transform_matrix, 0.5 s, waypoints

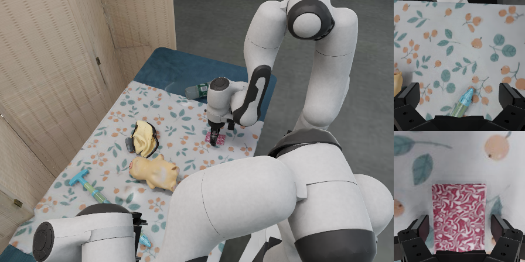R 366 -200 16, -1 1 -100, -7 100 1, 67. L 439 364 240, -28 -35 -89, -14 93 -33, 85. Camera 220 535 1068, 18 -57 -80, -95 -30 0
right matrix: -0.998 -0.070 -0.005 0.366 -0.070 0.998 0.007 -0.200 0.005 0.007 -1.000 0.016; gripper: 0.067
left matrix: -0.949 -0.142 -0.281 0.439 -0.035 0.934 -0.354 0.364 0.313 -0.327 -0.892 0.240; gripper: 0.085

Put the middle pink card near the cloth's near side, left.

right matrix: -0.998 -0.069 -0.004 0.366 -0.069 0.998 0.004 -0.202 0.004 0.004 -1.000 0.018
left matrix: -0.949 -0.143 -0.281 0.439 -0.036 0.935 -0.354 0.364 0.313 -0.326 -0.892 0.240
